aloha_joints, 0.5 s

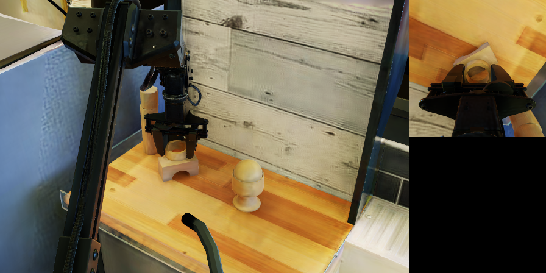R joints 30 52 -28 1 65 3, 393 225 45, -1 -1 -100, -44 90 0, 39. Camera -125 -213 507, 67 50 -55, 59 -81 0
[0.522, 0.912, -0.497, 0.019, 1.137, 0.054, 0.70]

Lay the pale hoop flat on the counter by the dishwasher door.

[0.524, 0.867, -0.516, 0.009, 1.205, 0.052, 0.52]
